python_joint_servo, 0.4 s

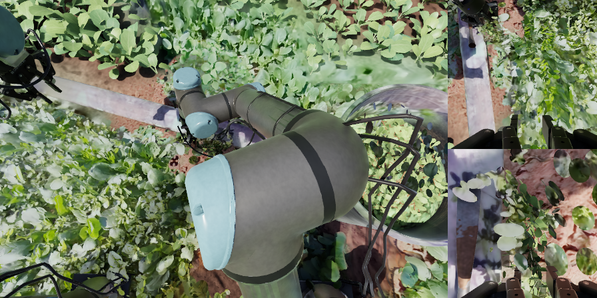R joints 112 -47 90 -125 -84 -54, 524 84 295, -19 5 -98, -95 23 19, 34. L joints 94 -80 93 -98 -99 -61, 529 430 595, -7 -16 -99, -91 42 0, 34. Camera 166 -50 1135, 37 3 -93, 3 -100 -2
right.servo_j([1.955, -0.817, 1.578, -2.177, -1.463, -0.951])
right.gripper.move(0.034)
left.servo_j([1.635, -1.389, 1.619, -1.719, -1.728, -1.060])
left.gripper.move(0.034)

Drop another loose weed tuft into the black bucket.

right.servo_j([1.953, -0.794, 1.577, -2.188, -1.454, -0.951])
left.gripper.move(0.033)
